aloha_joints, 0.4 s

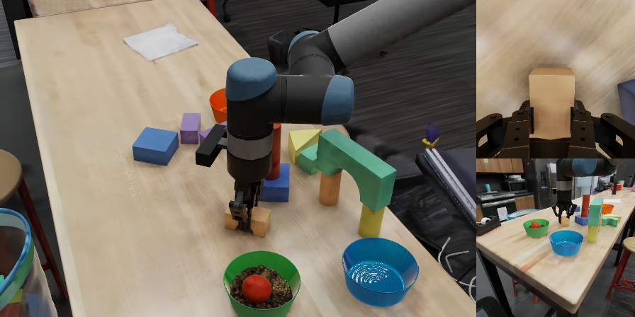R joints -194 -72 104 -122 -90 17, 579 -2 26, 0 0 -100, -51 -86 0, 29. Camera 740 744 729, -15 -79 -60, -98 19 0
[-3.378, -1.257, 1.820, -2.135, -1.573, 0.303, 0.34]

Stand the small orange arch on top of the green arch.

[-3.379, -1.279, 1.796, -2.089, -1.573, 0.302, 0.00]
